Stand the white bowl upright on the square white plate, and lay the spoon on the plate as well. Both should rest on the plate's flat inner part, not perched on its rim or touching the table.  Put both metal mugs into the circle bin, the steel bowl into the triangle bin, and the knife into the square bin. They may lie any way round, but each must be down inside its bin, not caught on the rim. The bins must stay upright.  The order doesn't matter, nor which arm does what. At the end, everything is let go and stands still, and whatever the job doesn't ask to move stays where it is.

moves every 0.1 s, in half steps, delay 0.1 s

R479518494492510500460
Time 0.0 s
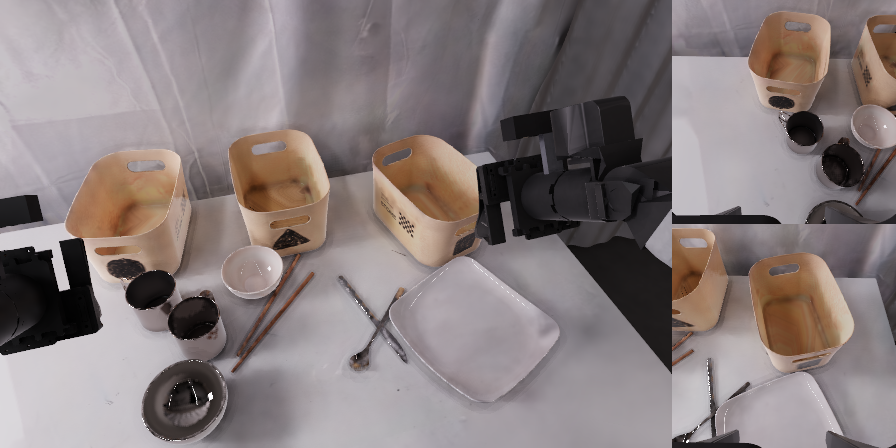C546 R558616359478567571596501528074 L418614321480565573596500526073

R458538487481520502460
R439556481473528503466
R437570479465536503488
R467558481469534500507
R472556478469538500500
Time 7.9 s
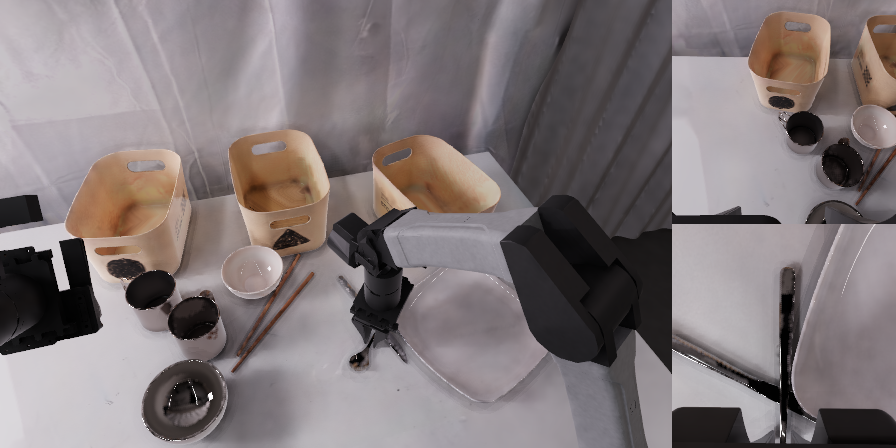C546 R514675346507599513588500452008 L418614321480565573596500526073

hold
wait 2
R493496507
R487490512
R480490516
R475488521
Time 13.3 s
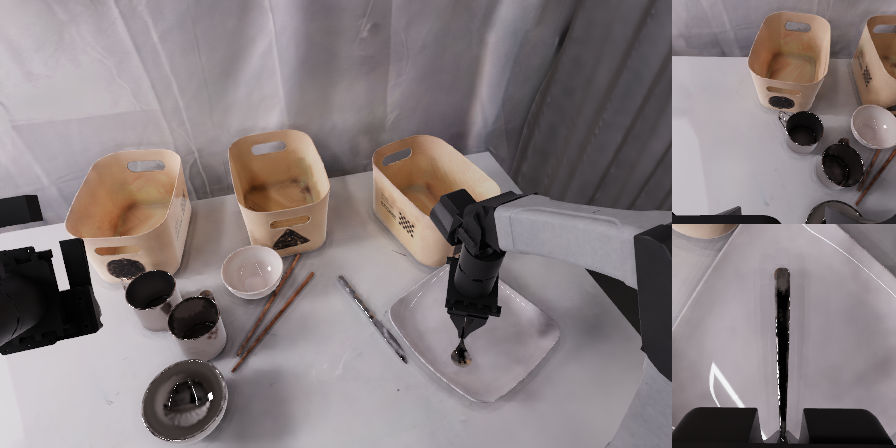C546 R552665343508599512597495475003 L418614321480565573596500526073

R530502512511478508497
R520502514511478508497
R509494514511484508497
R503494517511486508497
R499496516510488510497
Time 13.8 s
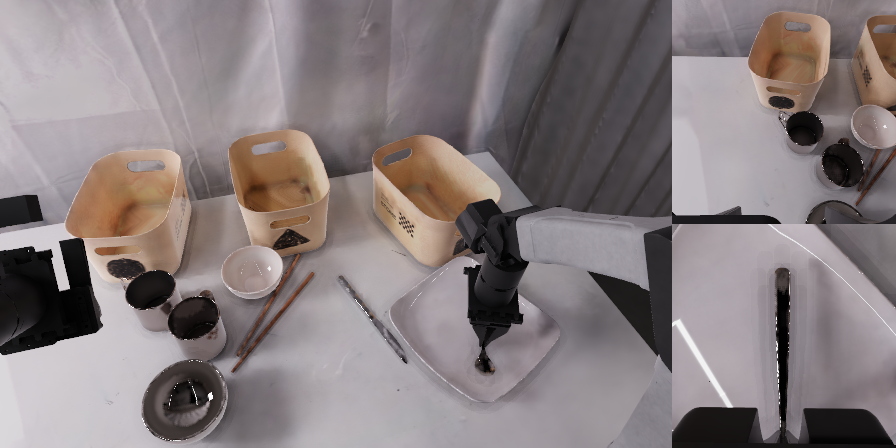C546 R560669343507599512598495482003 L418614321480565573596500526073

R501498515508488510497
R502500511507490507497
R498494512507492507497
R494498511507492507497
R494502509505492507497
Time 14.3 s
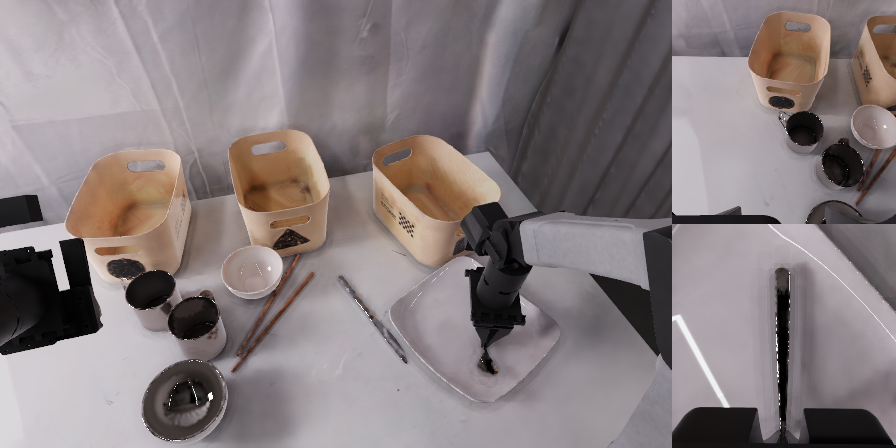C546 R561671343506599513599496486003 L418614321480565573596500526073

R496506507505494507497
R496502507503494507517
R494500507503496507517
R494496507503496507515
R491498506503496507500
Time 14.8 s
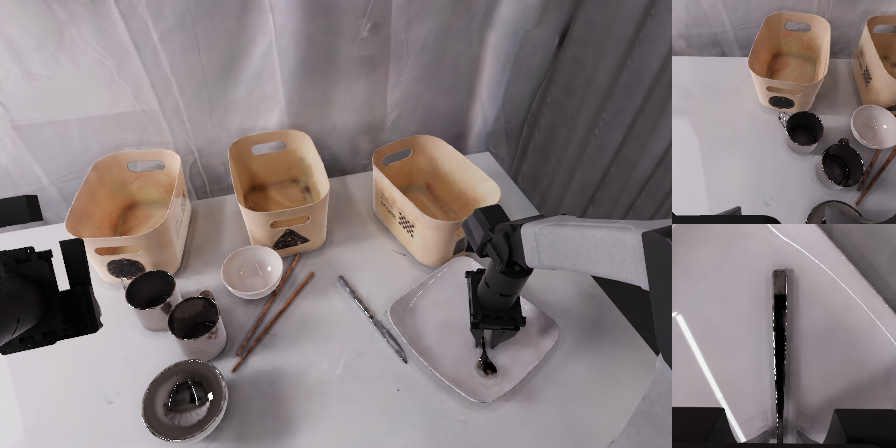C546 R562672344505599514599497487021 L418614321480565573596500526073

R493496505503496507500
R493496503501496504500
R495496503
R496496501
R498496502
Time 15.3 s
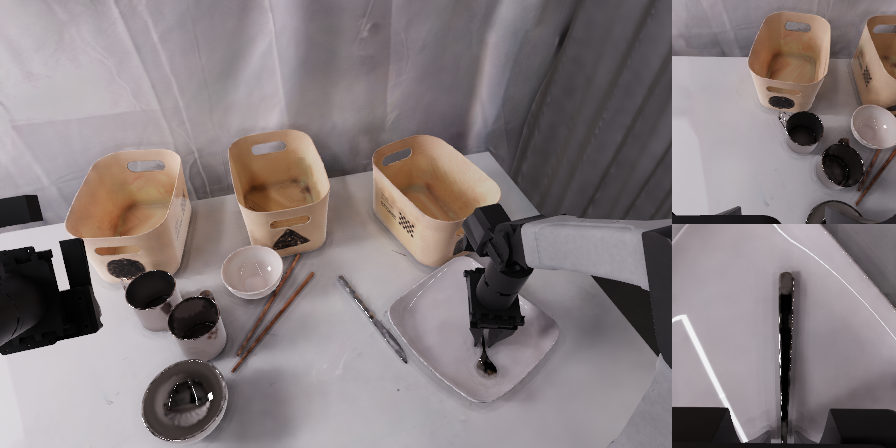C546 R561672344503599515599499489020 L418614321480565573596500526073

R500498502
hold
R500498502
R500498502
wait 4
R500474500
R500450500
R493422503506490501500
R484402507514480503500
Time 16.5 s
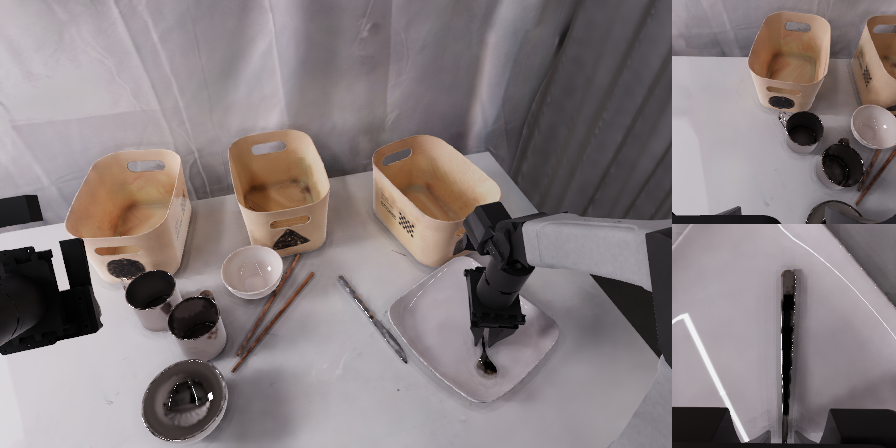C546 R561670344502599515599500489020 L418614321480565573596500526073

R459408510516468501500
R437422508514458501500
R418450510510456500500
R418468512508460500500
R430480514506468499500
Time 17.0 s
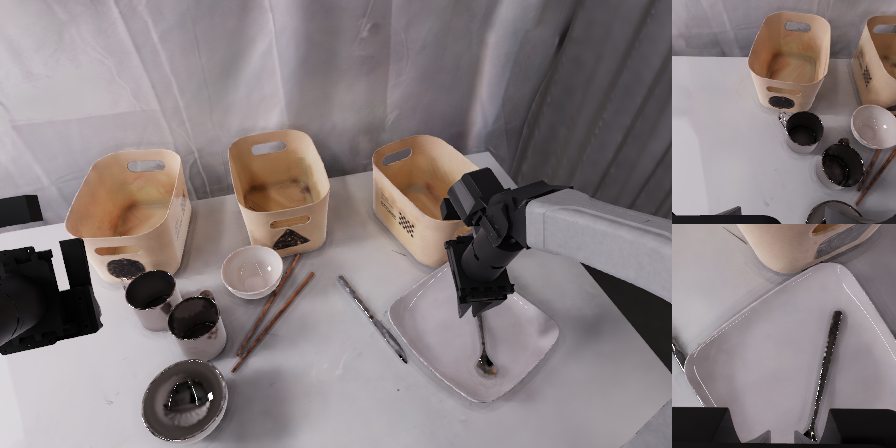C546 R550654348494596527599503510020 L418614321480565573596500526073

R429494518506470499507
R424502521508470500507
R421504527510470502500
R413506535513470505500
R417504538515470505500
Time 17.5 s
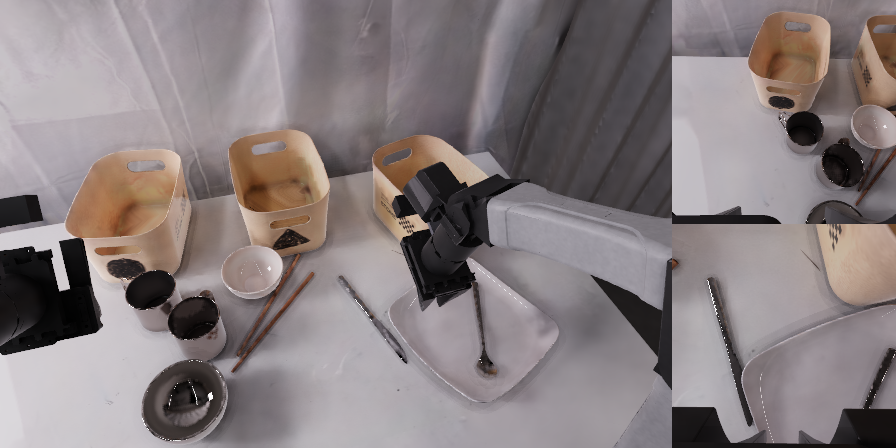C546 R535653351488594531595502530027 L418614321480565573596500526073

R421506535515472505500
R437504528513478505500
R446504524511482504500
R453502521509484504500
R455502519509486504500
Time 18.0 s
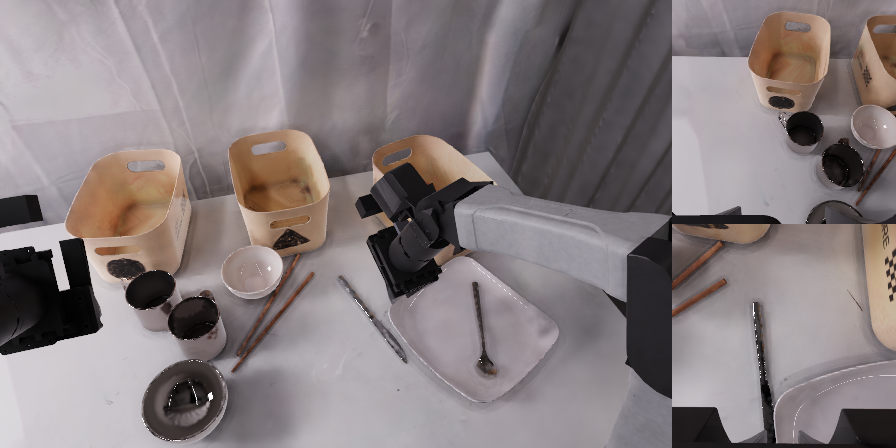C546 R524654356481591536590502544027 L418614321480565573596500526073

R460502518508486502500
R464502515506488501500
R467502514506488501500
R469504512506490501500
R469504510506490501500
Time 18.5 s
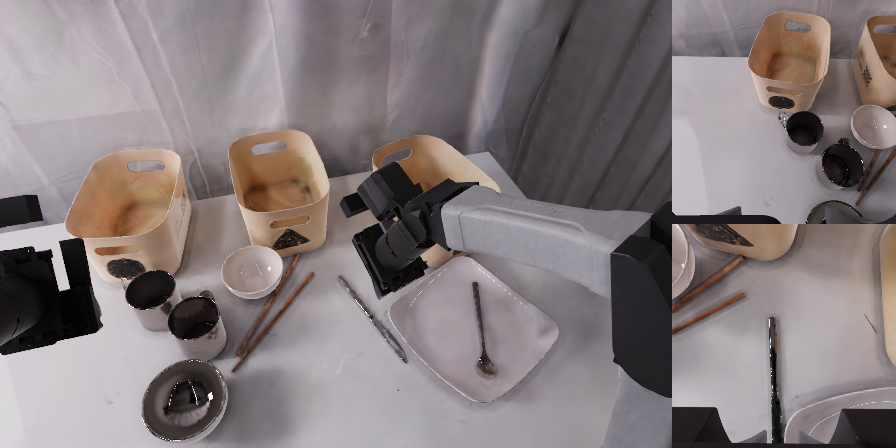C546 R519654358477590538587501549027 L418614321480565573596500526073

R471504510504492501500
R478504510504494501500
R484502509
R487502505
R489504504
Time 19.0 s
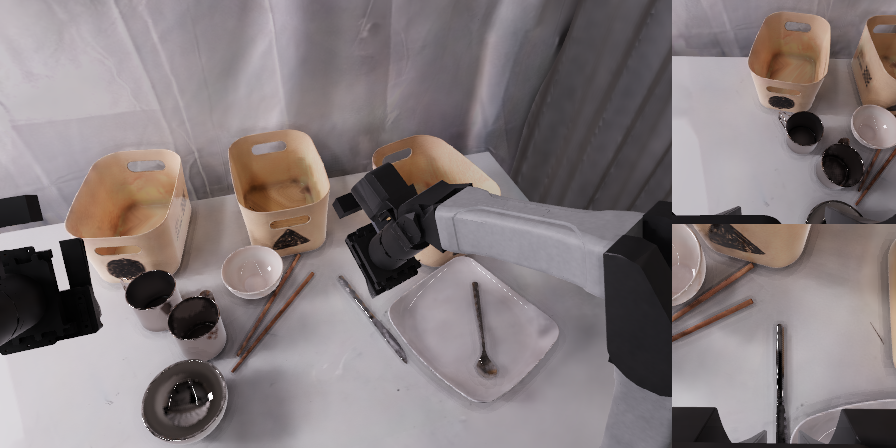C546 R517654359476589539586501552027 L418614321480565573596500526073

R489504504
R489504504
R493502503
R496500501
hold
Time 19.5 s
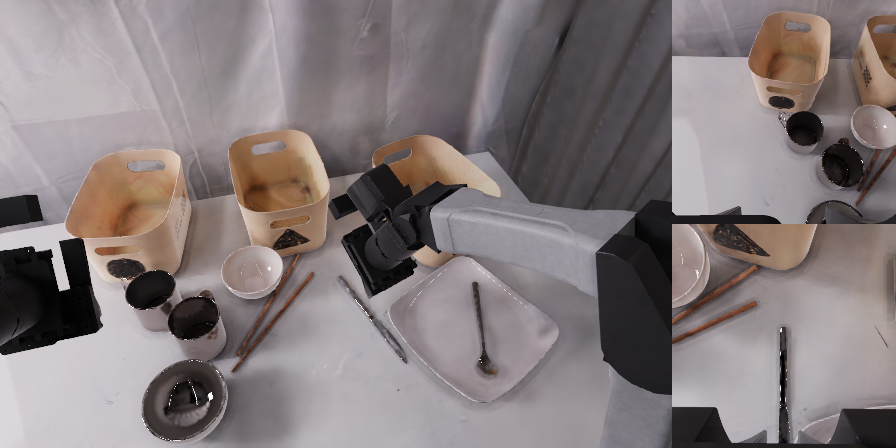C546 R515655359475589539585500553027 L418614321480565573596500526073

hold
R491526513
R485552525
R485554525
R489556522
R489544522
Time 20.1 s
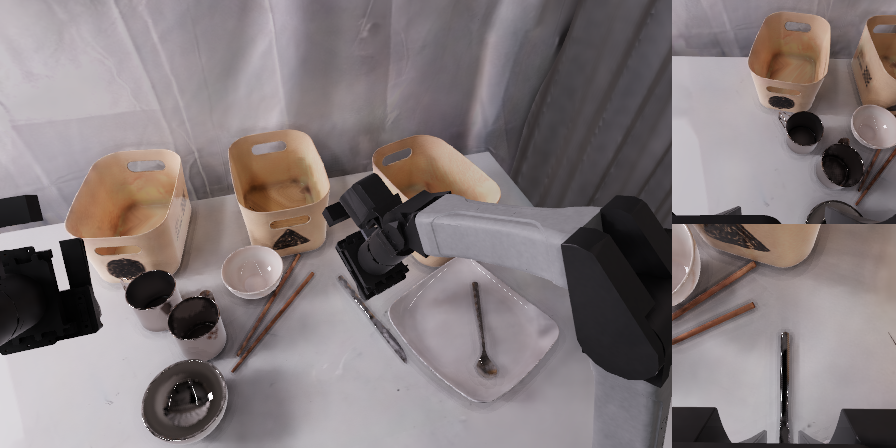C546 R513662361476589538585500553027 L418614321480565573596500526073

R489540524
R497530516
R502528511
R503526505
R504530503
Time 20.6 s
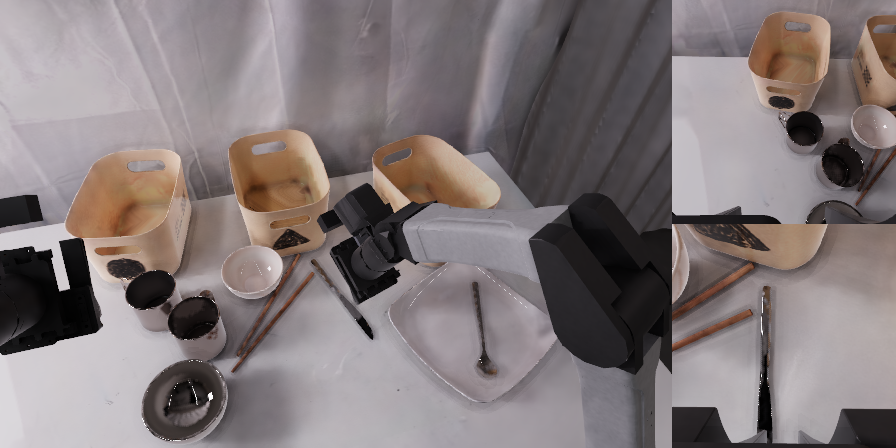C546 R510668365475588540584500554027 L418614321480565573596500526073

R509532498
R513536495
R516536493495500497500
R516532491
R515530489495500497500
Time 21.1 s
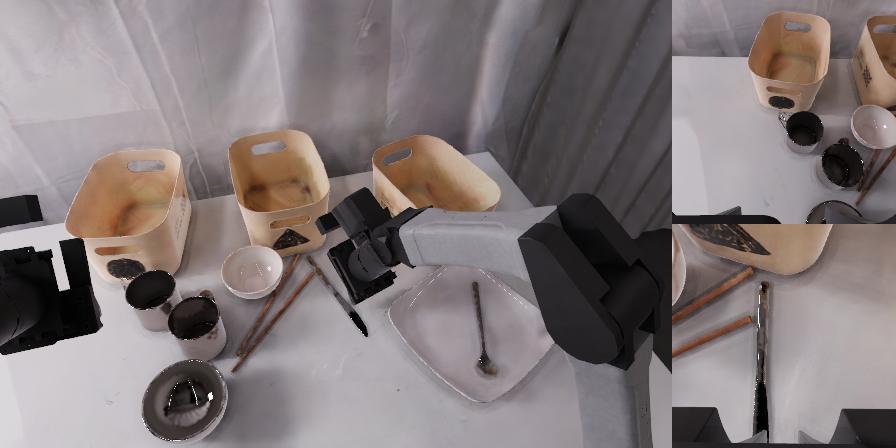C546 R509670366474587541584500554027 L418614321480565573596500526073

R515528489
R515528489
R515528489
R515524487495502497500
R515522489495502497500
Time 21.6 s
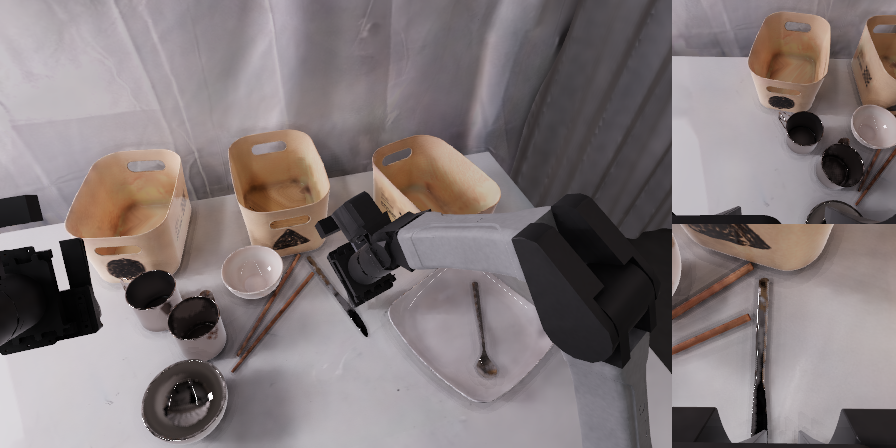C546 R509672366474587541584500554027 L418614321480565573596500526073

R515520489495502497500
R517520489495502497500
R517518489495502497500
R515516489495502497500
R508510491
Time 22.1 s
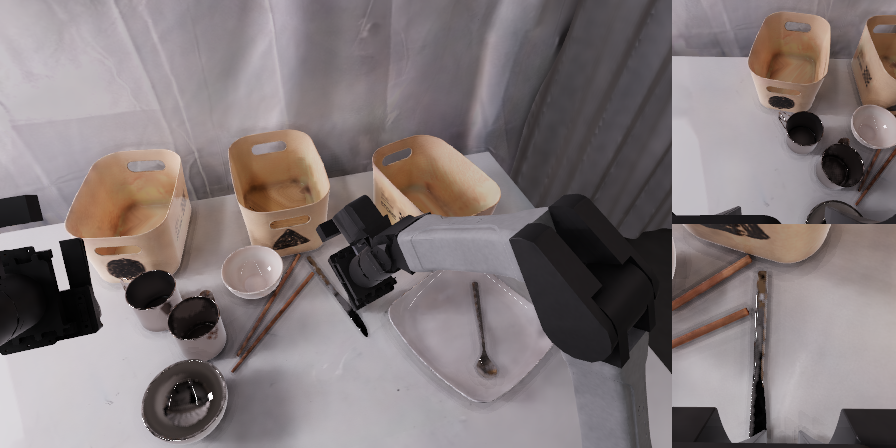C546 R510674365474588540584500554027 L418614321480565573596500526073

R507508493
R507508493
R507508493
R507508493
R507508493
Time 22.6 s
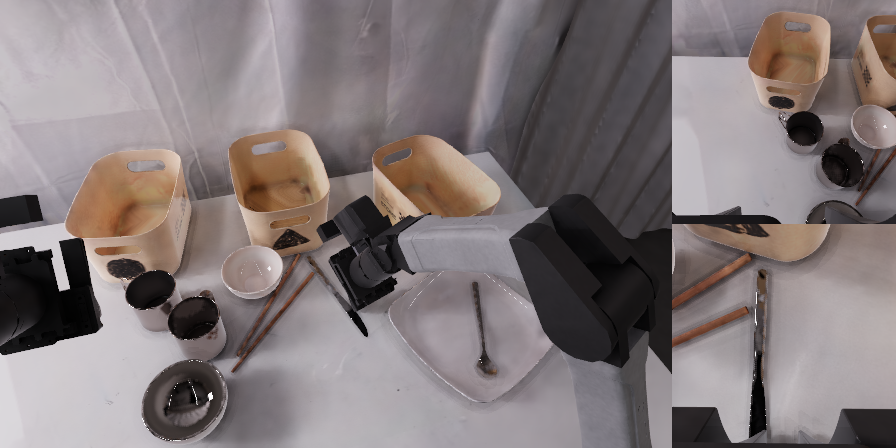C546 R510674365474588540584500554027 L418614321480565573596500526073

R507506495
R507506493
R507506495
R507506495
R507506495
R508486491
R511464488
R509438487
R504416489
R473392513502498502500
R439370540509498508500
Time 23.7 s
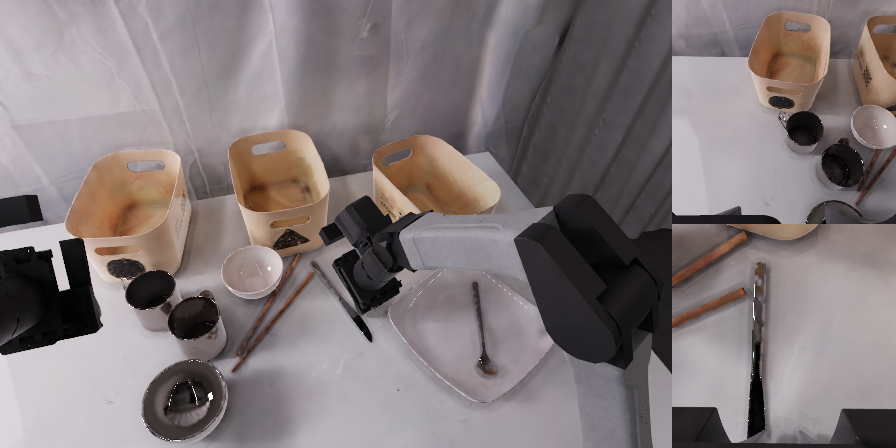C546 R513673362478591535584500554027 L418614321480565573596500526073

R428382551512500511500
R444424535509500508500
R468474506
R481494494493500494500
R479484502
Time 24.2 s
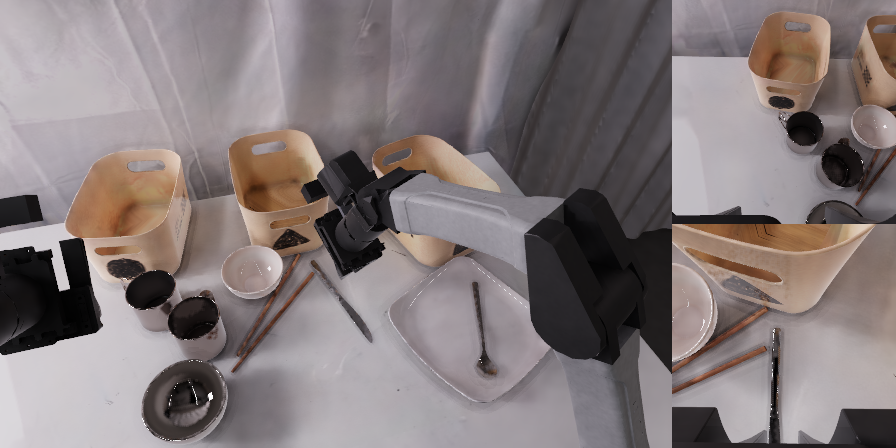C546 R504658370474588539584501554027 L418614321480565573596500526073

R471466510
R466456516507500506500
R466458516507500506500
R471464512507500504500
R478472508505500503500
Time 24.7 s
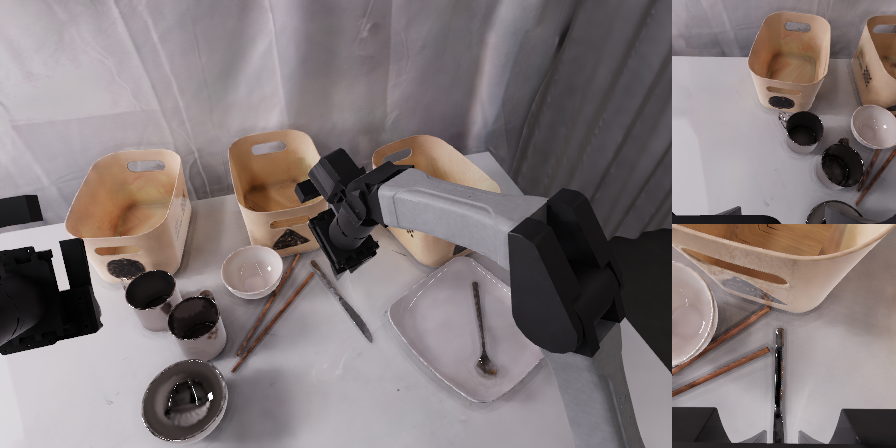C546 R501658371475590537584501554027 L418614321480565573596500526073

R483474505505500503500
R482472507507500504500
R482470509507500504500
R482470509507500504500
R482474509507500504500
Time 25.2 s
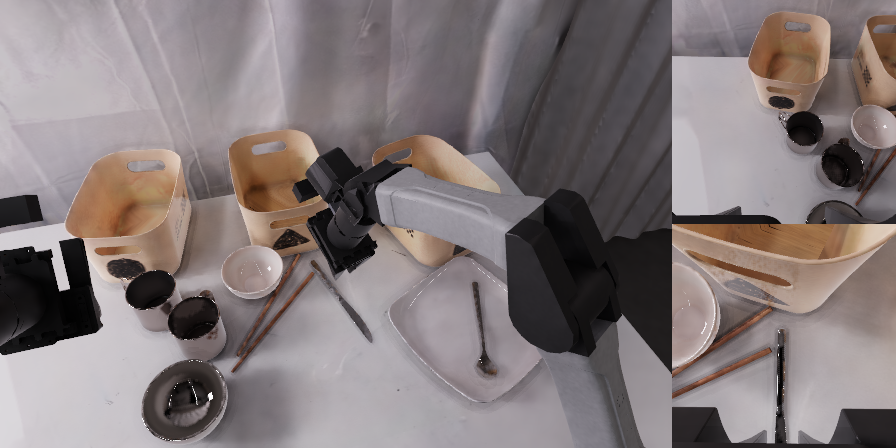C546 R501657371475590536584501554027 L418614321480565573596500526073

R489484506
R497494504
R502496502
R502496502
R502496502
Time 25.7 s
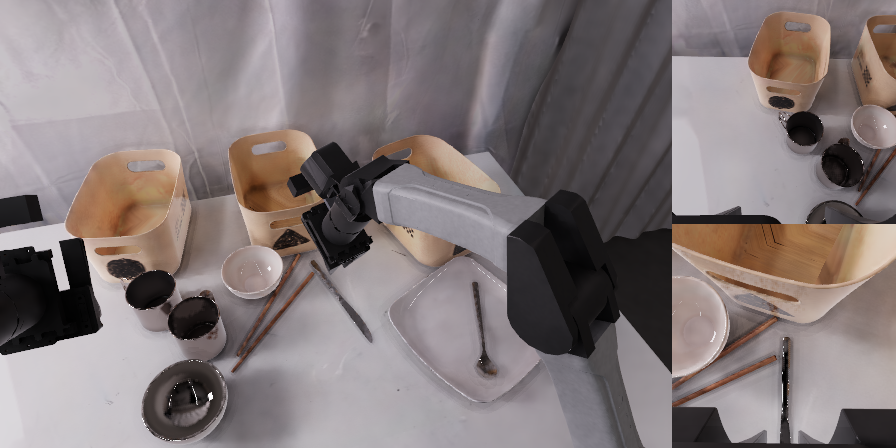C546 R499655372474589539584501554027 L418614321480565573596500526073

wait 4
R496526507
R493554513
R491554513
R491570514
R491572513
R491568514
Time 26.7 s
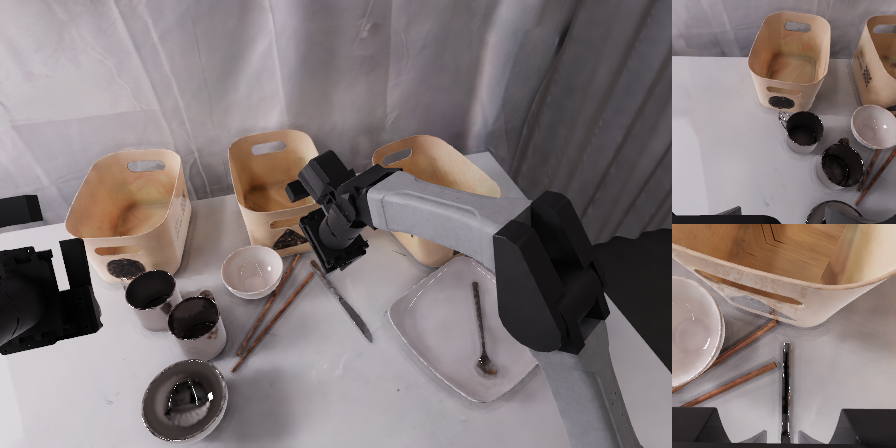C546 R497660374474588539584501554027 L418614321480565573596500526073

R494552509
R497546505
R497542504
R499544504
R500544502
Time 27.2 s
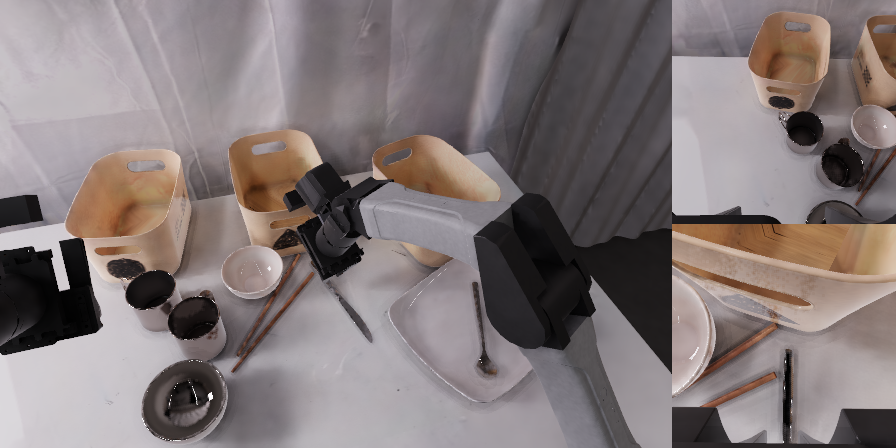C546 R496666375474588539584501554027 L418614321480565573596500526073

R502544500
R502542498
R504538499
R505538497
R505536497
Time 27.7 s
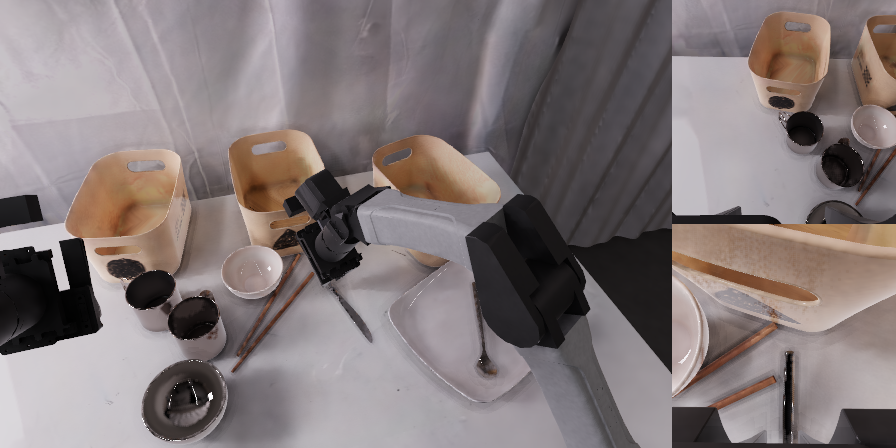C546 R495670376474588540584501554027 L418614321480565573596500526073

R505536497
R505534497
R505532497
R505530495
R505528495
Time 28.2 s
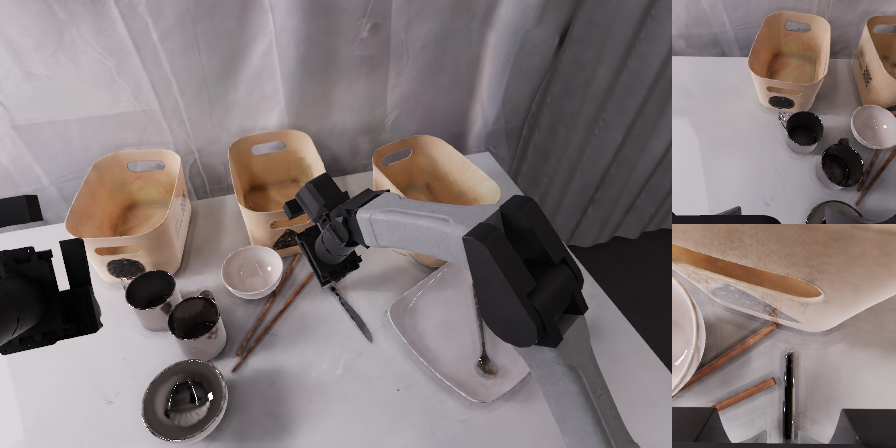C546 R495671376474588540584501554027 L418614321480565573596500526073

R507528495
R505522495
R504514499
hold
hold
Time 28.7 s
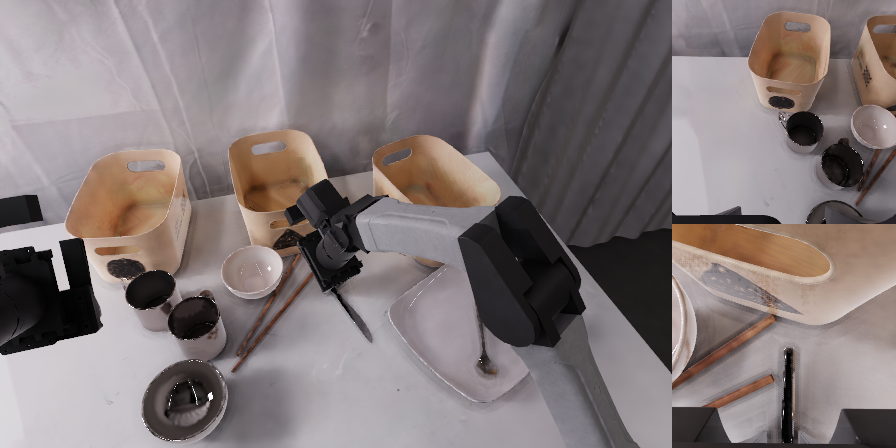C546 R496674375474589539584501554027 L418614321480565573596500526073

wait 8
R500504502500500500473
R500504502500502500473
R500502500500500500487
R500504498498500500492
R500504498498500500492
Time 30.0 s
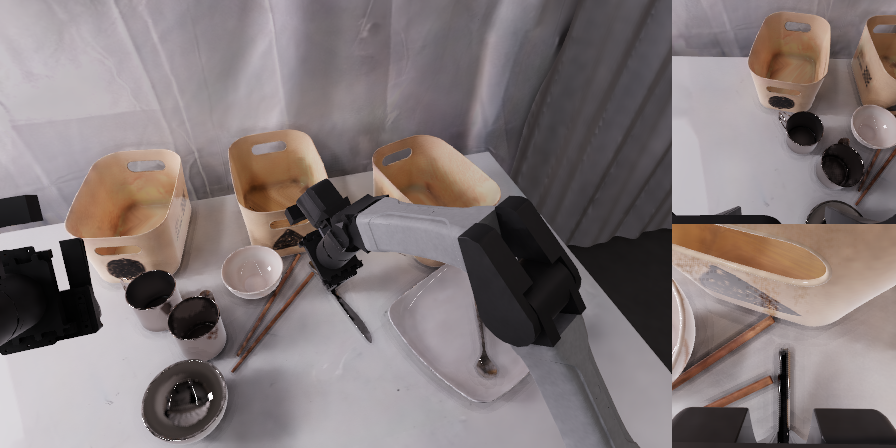C546 R496674376474588539584501554008 L418614321480565573596500526073

R500502498500500500492
R500490498
R500476498
R501458496
R504442493
R508422491502500500492
R512402492506500501492
R507404497507500504492
R502408502511500506492
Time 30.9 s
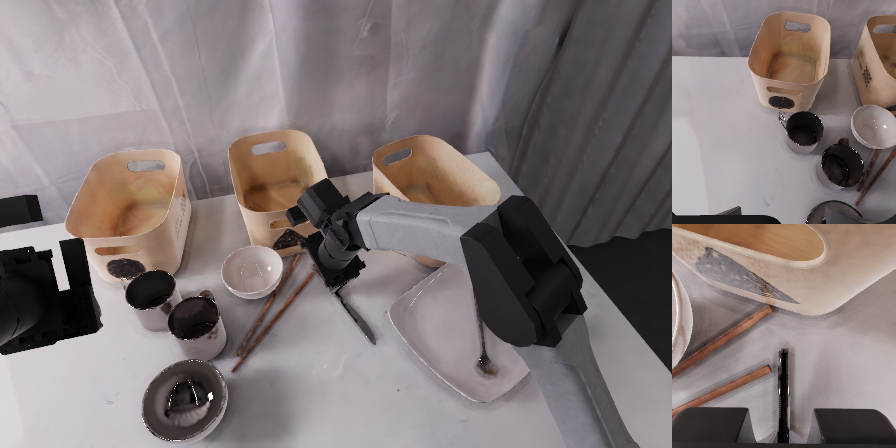C546 R498673373477590536584500554008 L418614321480565573596500526073

R498418508511500506492
R498430508509500506492
R499436506509500504492
R498436508509500506492
R496438509509500506492
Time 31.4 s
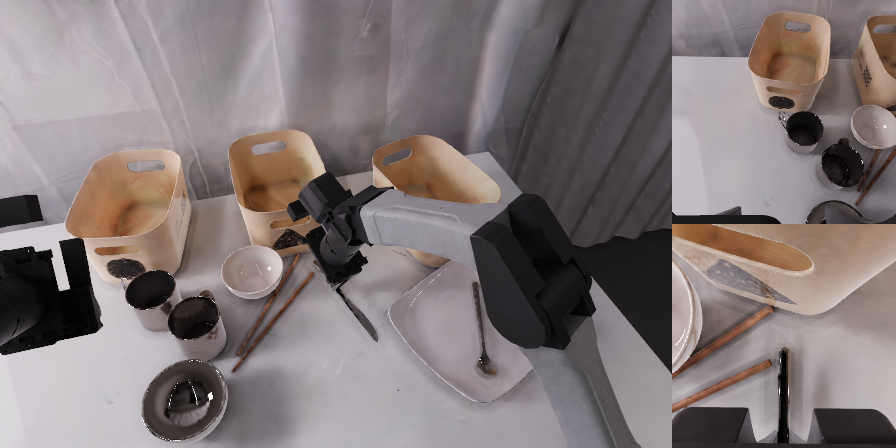C546 R498669373476590537584500554008 L418614321480565573596500526073

R496450509509500506492
R496472507505500503492
R502496502
R502514498
R505516497
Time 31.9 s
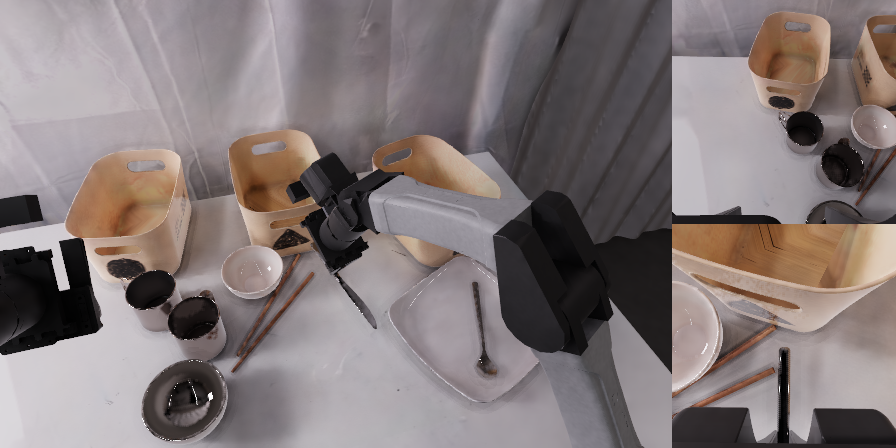C546 R497660374473587542584501554008 L418614321480565573596500526073

R502516498
R502516498
R500516498
R500514498
R500514498
R500514498
R500510498
R500506500
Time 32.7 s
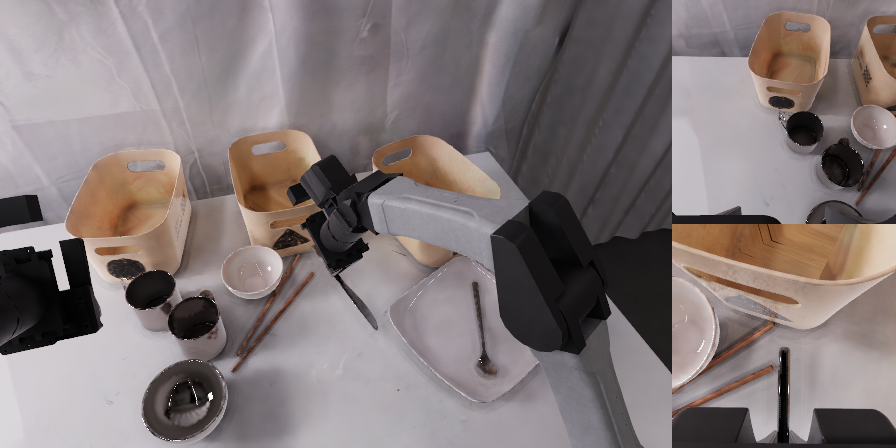C546 R498662374474588541584500554008 L418614321480565573596500526073

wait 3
R519466506504502501492
R540434512506506501492
R569410531507512504492
R588384549511516506492
R595366566516520511492
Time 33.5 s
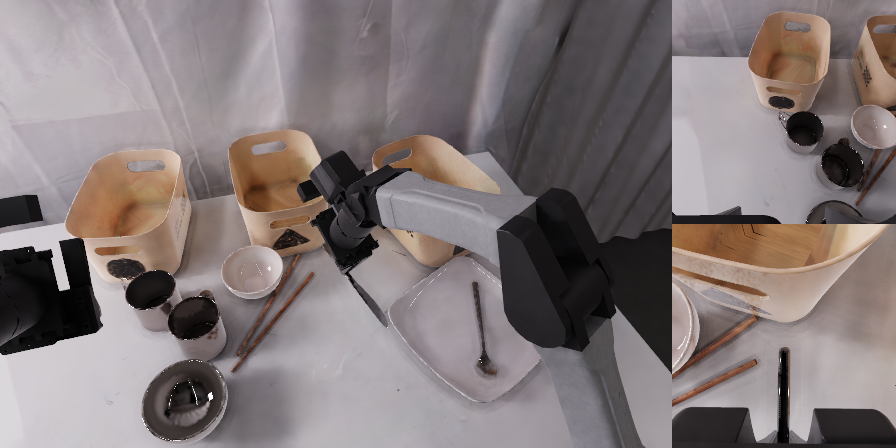C546 R504660376477589540586499550008 L418614321480565573596500526073

R591362574518520514492
R579366571517518516492
R570370565515514515492
R562376566517512516492
R555382570520512514492
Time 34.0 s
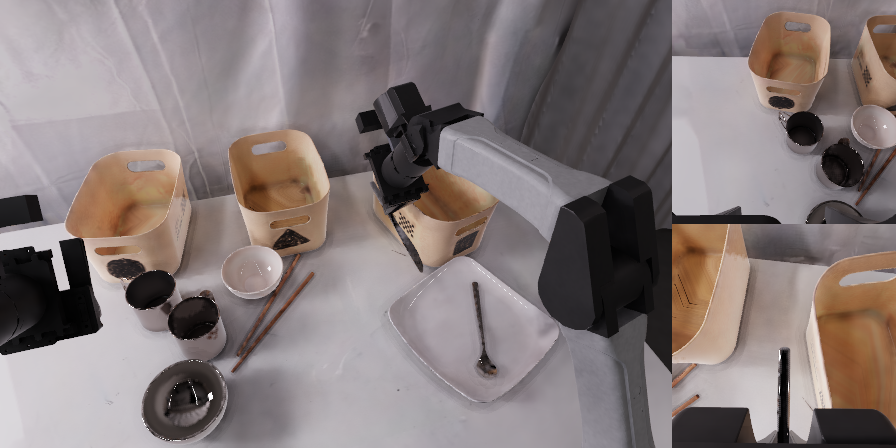C546 R524637395480582554594500535008 L418614321480565573596500526073

R546416565518510512492
R539452559513508507492
R532480552507508504492
R517496534
R522498541506504501492
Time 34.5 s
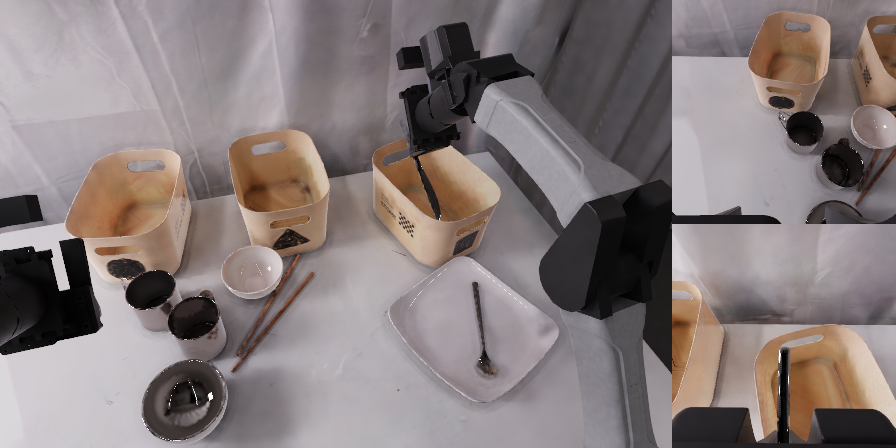C546 R534621411481571568597502525008 L418614321480565573596500526073

R529496547510508500492
R529494549512508502492
R532516552512508500492
R532536554512508500492
R521536545510506500492
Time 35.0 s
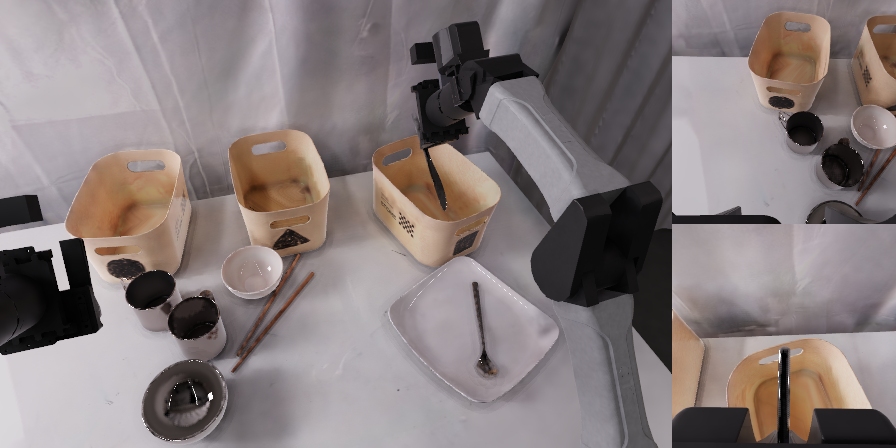C546 R540623419484569571598501520008 L418614321480565573596500526073

R516552534504504499492
R510558531504504499492
R509570526502502498492
R510582522496502499492
R510584520494502499492
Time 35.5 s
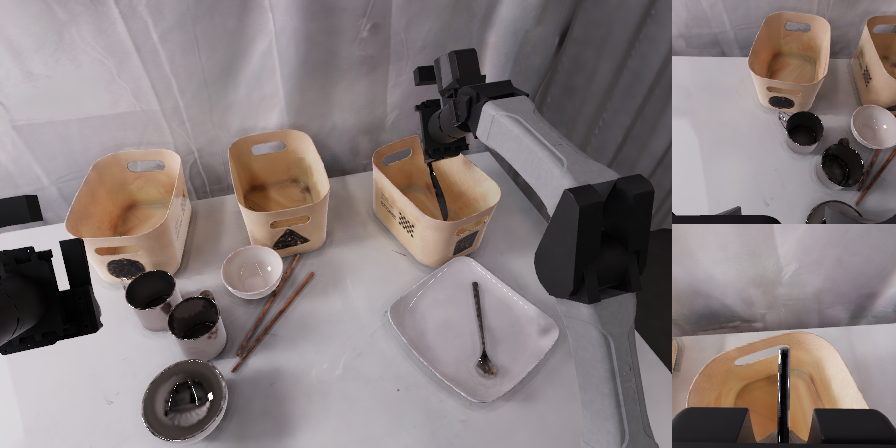C546 R544636423488571570599500517008 L418614321480565573596500526073

R506570520
R503576513492500498492
R500580510490498500492
R498558510494498501492
R496556509492498500492
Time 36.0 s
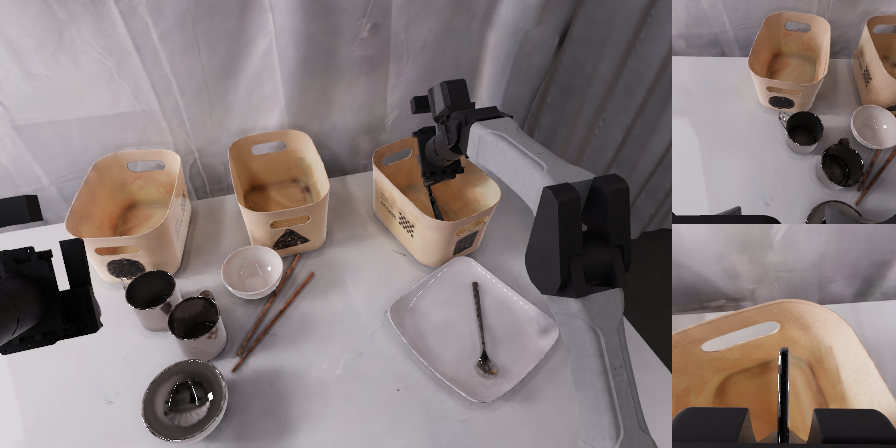C546 R546652424491576564599499516008 L418614321480565573596500526073

R496544511493498503492
R494530511495498503492
R493534503491498502492
R495534497489498502492
R495532497489498502492
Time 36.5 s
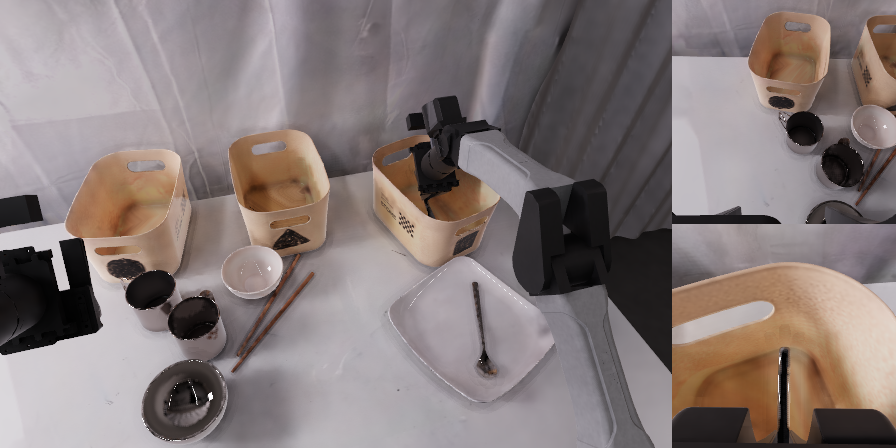C546 R546662425492580560599498515008 L418614321480565573596500526073

R495528495489496502492
R495526493491496502492
R495520495491496502492
R493518494493498503492
R493520496493498505492
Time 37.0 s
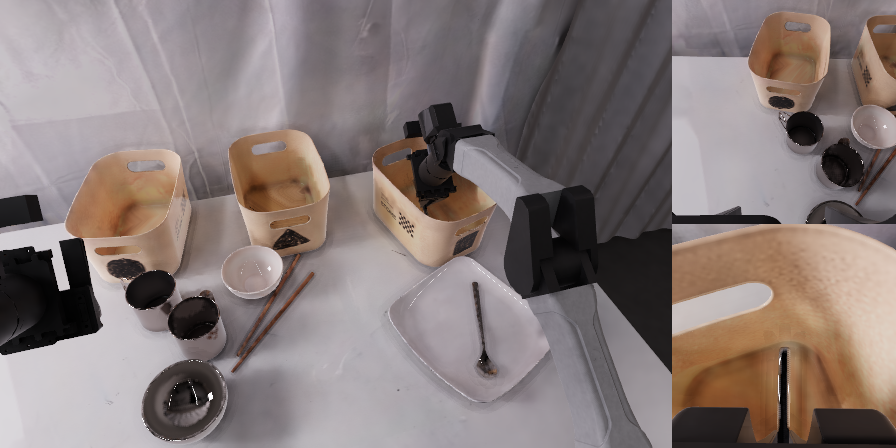C546 R546667425492582556599498516008 L418614321480565573596500526073

R493522493491498504492
R493518494493498505492
R493510496495498503514
R495504495495498503514
R495500497497498504513
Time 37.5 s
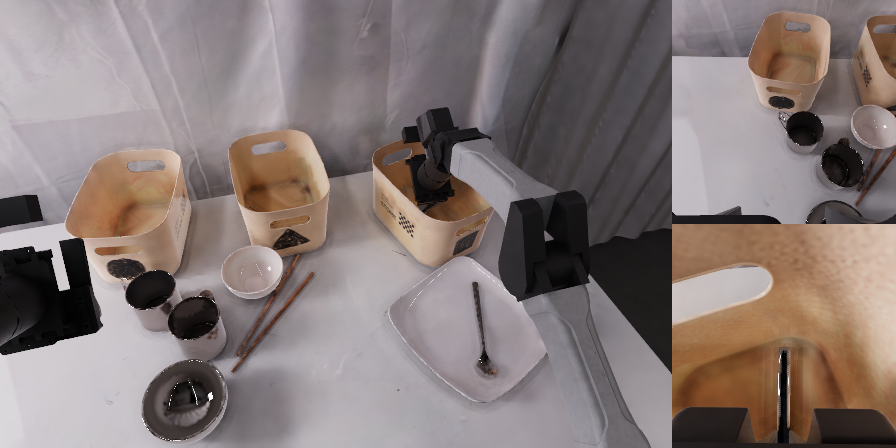C546 R546670425492584553599499516017 L418614321480565573596500526073

R495500497
R495506493
R495506495
R496504497
R498504498
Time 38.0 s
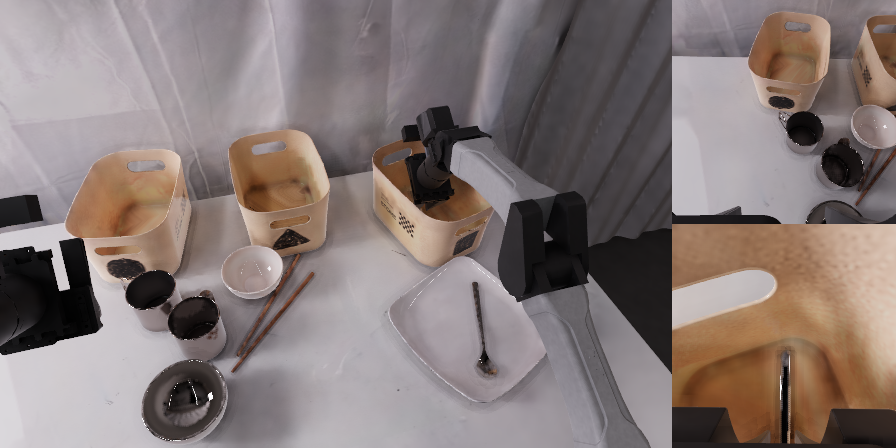C546 R546670425491584553599500517021 L418614321480565573596500526073

hold
hold
hold
R501480496 L500522520500490500460
R501458494 L501542543500482498460
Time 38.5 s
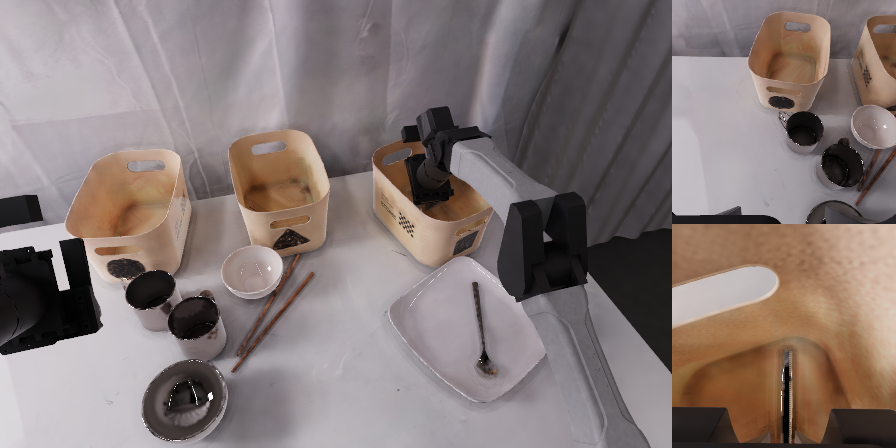C546 R545670425491585552599500517021 L418614321480565573596500527066

R501456494 L497544542498480498473
R503434495506504501500 L495558552498476498495
R507430485506506501500 L490558557500468500510
R511412476508510502500 L490562567504464501500
R509406486512510502500 L492548551504472501500
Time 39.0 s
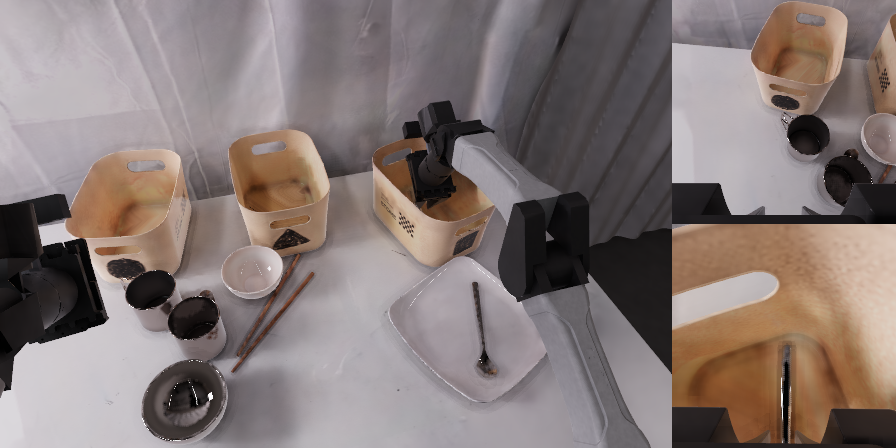C546 R546667422491586550599500517021 L419623329473567569593500537032

R515382489520512504500 L488548549504470501500
R523378486522512502500 L487548552506468501500
R533380476520516500500 L490558567506464501500
R526400491520514500500 L495546552504472501500
R531402490522514501500 L494536550506474501500
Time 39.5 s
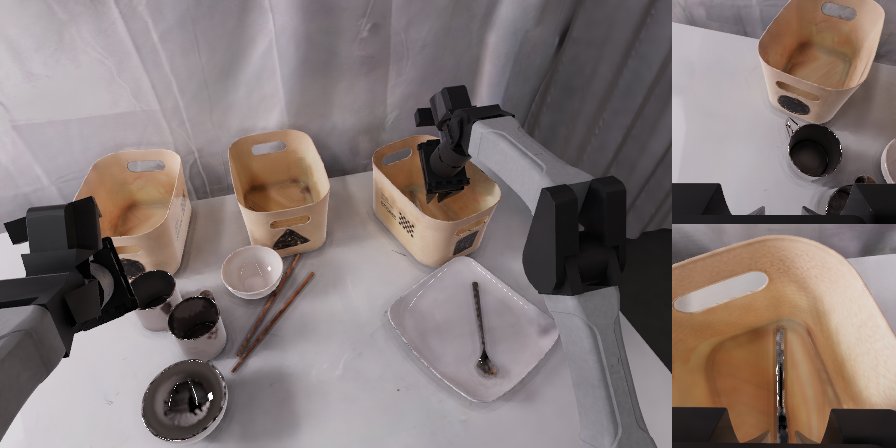C546 R549654416492585552599501513021 L419636339462569562586501551032

R537406481520514500500 L492522551510472502500
R544406466518516500500 L491524562512470502500
R552394466520518500500 L494518548508478502500
R554390464524518501500 L496508530508486502500
R554394464524516501500 L492494517508490502500
